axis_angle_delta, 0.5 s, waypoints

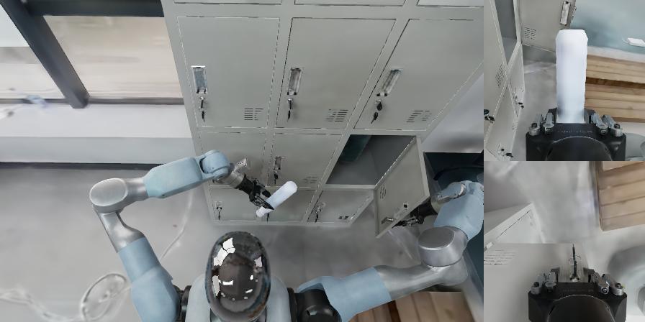R 371 -657 664, 8 37 -93, -98 21 0, 44. L 391 -121 763, -17 -72 -67, -98 5 19, 48. Camera -101 -7 1778, 56 1 -83, 2 -100 0

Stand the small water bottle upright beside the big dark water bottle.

right position: -0.1 0.0 0.1; rotation: 0.10 0.98 0.14 0.4; gripper: 7.8
left position: 0.0 0.0 0.0; gripper: 0.3
